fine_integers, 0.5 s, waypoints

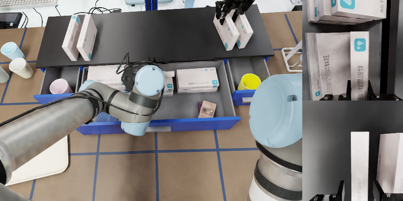R 771 -305 229, 0 0 -100, 18 -98 0, 45. L 601 -3 129, 57 0 -82, 82 0 57, 22. Camera 177 -20 808, 41 4 -91, -2 -100 -5
77071,-30458,22850,-31270,-2851,28,4511,60084,-327,12918,18773,18758,5893,2193

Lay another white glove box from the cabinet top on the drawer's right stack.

76971,-30458,22728,-31296,-3002,93,1017,60037,-340,11664,18751,18763,5901,5507
